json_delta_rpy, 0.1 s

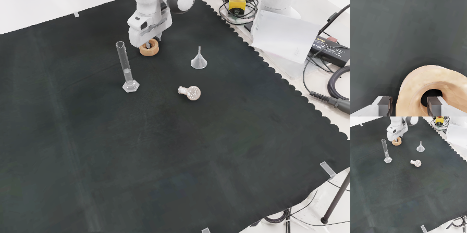R 448 -175 25, 0 0 -100, 94 34 0, 37. Camera 750 701 748, -23 -54 -80, -89 45 -4

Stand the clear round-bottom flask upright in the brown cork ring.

{"arm": {"position": {"x": 0.9, "y": 8.4, "z": 13.4}, "rotation": {"roll": 0.8, "pitch": 0.2, "yaw": 0.5}, "grip": 0.51}}
